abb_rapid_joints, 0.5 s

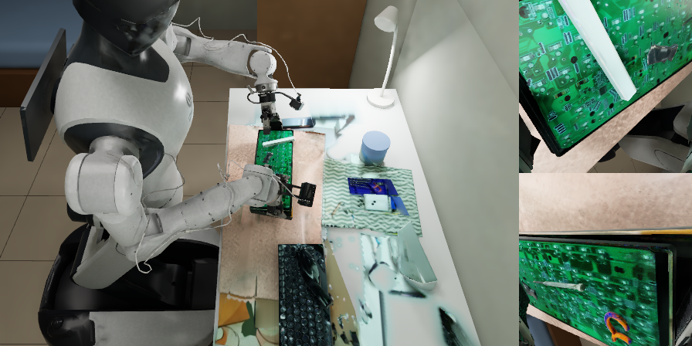R joints -84 -98 66 -104 -70 38 68, 375 37 67, 38 44 -81, -20 -82 -54, 120. L joints 84 -39 -81 -86 0 -21 -72, 341 308 74, 13 -66 -74, -25 -74 62, 120. Camera 290 -731 1116, 1 64 -77, 100 0 1
T_ROB_R: MoveAbsJ [-84.5,-98.1,66.4,-103.7,-69.7,37.6,68.2], vmax, fine, tool0;
T_ROB_R: g_MoveTo 120.2;
T_ROB_L: MoveAbsJ [83.9,-39.3,-81.0,-86.4,0.4,-21.1,-71.6], vmax, fine, tool0;
T_ROB_L: g_MoveTo 120.2;

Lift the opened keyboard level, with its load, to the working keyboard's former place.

T_ROB_R: MoveAbsJ [-69.7,-97.8,70.4,-88.6,-61.2,34.0,67.2], vmax, fine, tool0;
T_ROB_L: MoveAbsJ [64.5,-46.6,-69.8,-71.9,1.7,-21.6,-73.4], vmax, fine, tool0;
